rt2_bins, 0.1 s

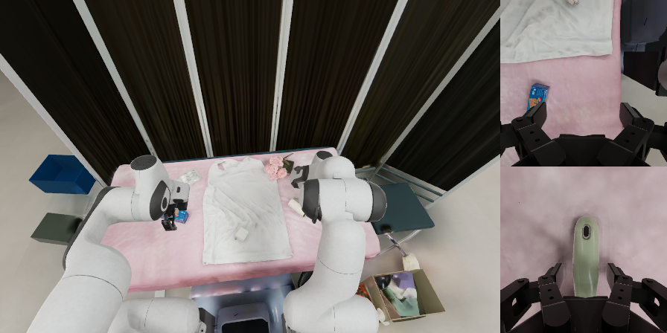R 580 -365 25, 0 0 -100, -73 -69 0, 52. L 332 250 311, -2 0 -100, -100 -1 2, 85. Camera -75 -44 1124, 62 0 -79, -3 -100 -3

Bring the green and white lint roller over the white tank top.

0 128 128 140 128 127 128 0 128 128 128 128 128 128 0
